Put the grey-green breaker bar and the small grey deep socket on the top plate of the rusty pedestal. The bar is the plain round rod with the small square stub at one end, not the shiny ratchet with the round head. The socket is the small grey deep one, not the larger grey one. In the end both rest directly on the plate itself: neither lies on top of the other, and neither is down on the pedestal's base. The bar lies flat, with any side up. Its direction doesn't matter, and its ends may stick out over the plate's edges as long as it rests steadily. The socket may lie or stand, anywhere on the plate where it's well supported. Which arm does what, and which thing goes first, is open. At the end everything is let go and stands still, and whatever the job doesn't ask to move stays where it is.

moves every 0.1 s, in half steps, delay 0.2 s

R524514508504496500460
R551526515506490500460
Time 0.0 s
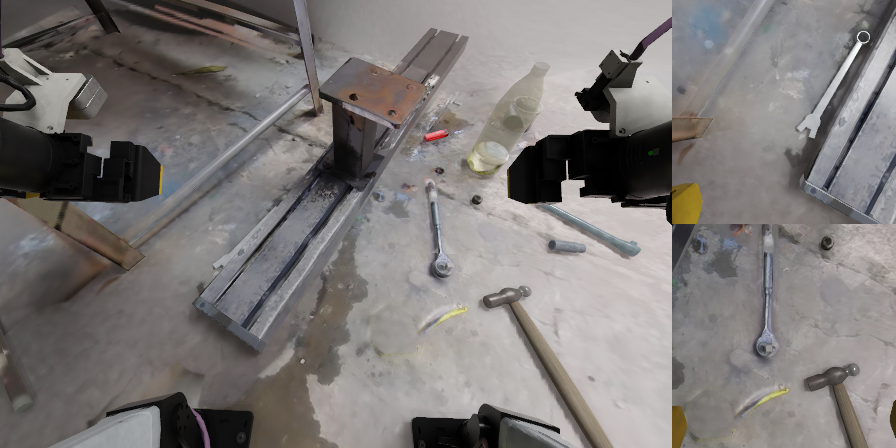C557 R568566306500589546600500498095 L429568310498587550600504497094

R595552530513480501479
R620562544522468500500
R634574560526458501500
R634576570532450499500
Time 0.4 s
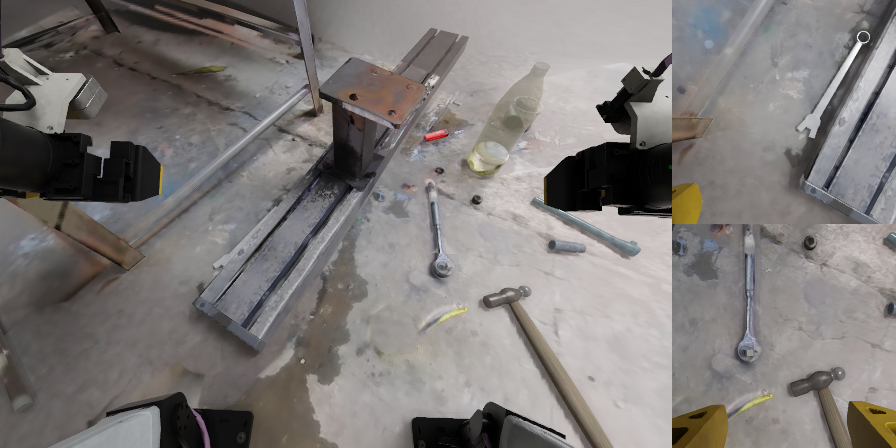C557 R579571307500588547600501497055 L429568310498587550600504497094

R629572574535446497500
R628570571539444496500
R625574568540446498500
R627570567541448495500
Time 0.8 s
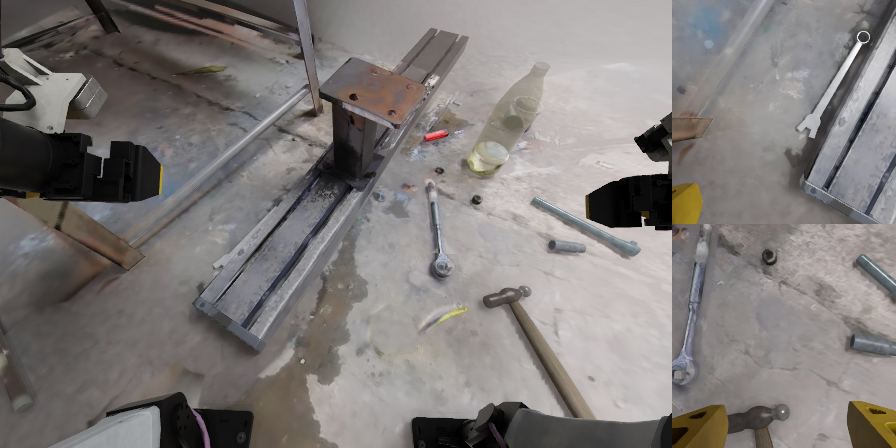C557 R604587314491584553599504511055 L429568310498587550600504497094

R623572564543450494500
R617578558541452495500
R608590553538456498500
R599602545534460500500
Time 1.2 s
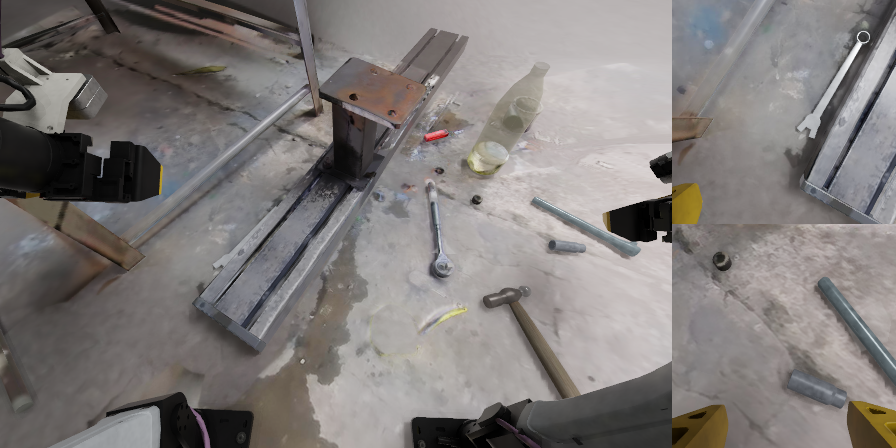C557 R628604322479576561595502530055 L429568310498587550600504497094

R571588535527470503500
R543572522517478506500
R508532510511486511500
R491502505508490510500
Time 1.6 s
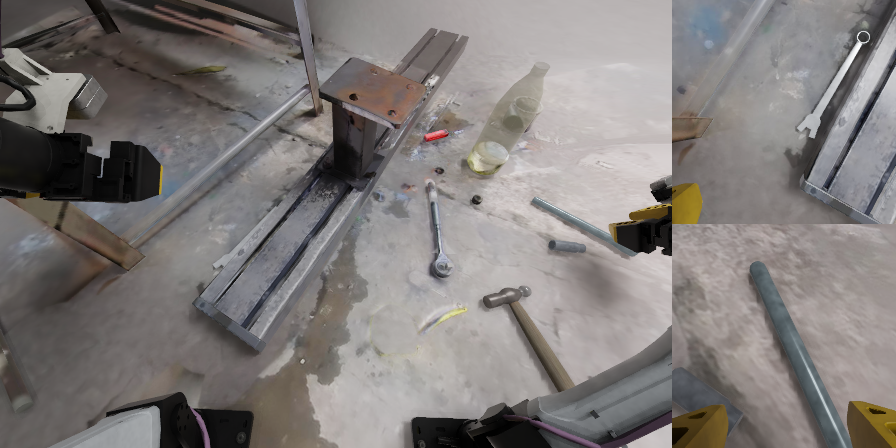C557 R647623329473569567589492544055 L429568310498587550600504497094

R480490499507494512500
R480492497505496513500
R480494497505496513500
R480496497503496514500
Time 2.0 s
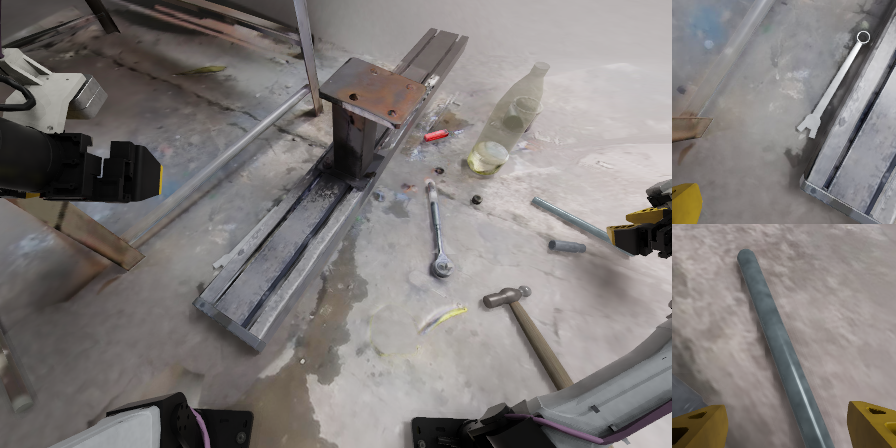C557 R650625331471568568587490548055 L429568310498587550600504497094

R481496496503498514500
R481496496503498514500
R482496498503498514500
R482496498503498514500
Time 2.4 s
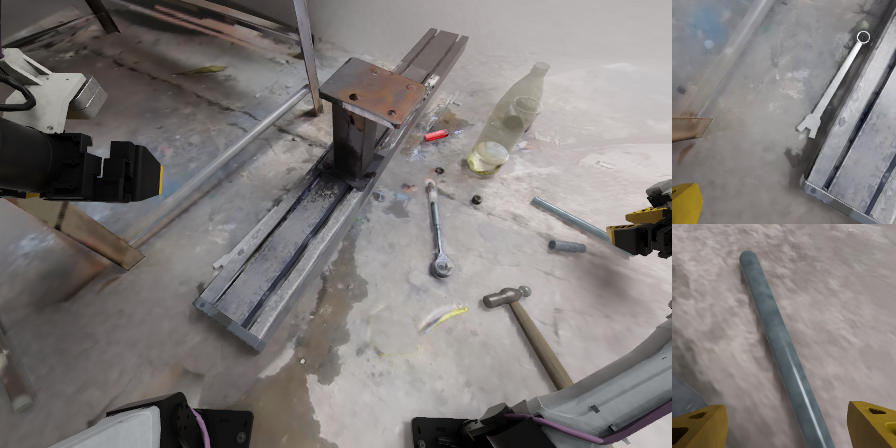C557 R649625330471568568587490548055 L429568310498587550600504497094

R482496498502498512500
R484496498502498512500
R484496498502498512500
R482496498503498514500
R482496498502498512500
R482496498502498512500
R484496498502498512500
R484496498502498512500
R482496498502498512500
R484496498502498512500
R484496498502498512500
R482496498502498512500
R484496498502498512500
R484496498502498512500
R482496498502498512500
R485504517504496511500
R487510533504494511500
R489526543505492509500
R482544543502490512500
R470560533501490515500
